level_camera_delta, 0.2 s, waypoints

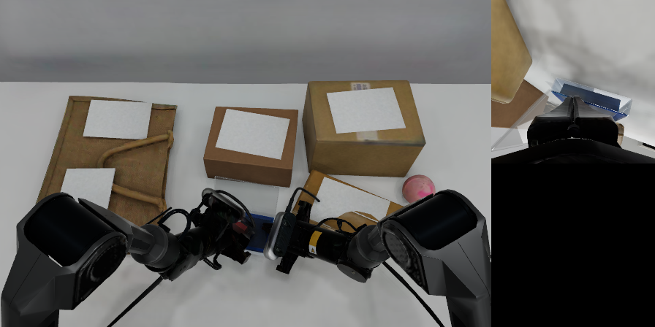R 34 839 342, -66 57 48, -35 34 -87, 0. L -32 824 338, 47 71 52, -74 0 67, 57. Camera 868, -2 86 51, 100 2 0

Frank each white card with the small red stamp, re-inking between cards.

R504510497497500497500 L502500502501500499501
